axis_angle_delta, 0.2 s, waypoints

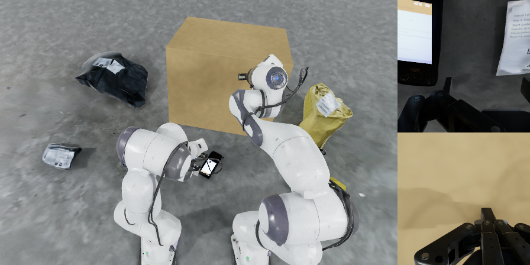R 610 -163 479, 72 6 -69, -9 100 0, 0. L 429 65 58, 43 -15 -89, 33 94 0, 88. Camera -156 32 1220, 53 2 -85, 4 -100 1

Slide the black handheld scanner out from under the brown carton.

right position: -3.8 0.4 -1.3; rotation: -0.08 -0.95 -0.31 3.3; gripper: 0.0
left position: 3.8 4.8 1.5; rotation: -0.16 -0.42 0.89 7.0; gripper: 8.8
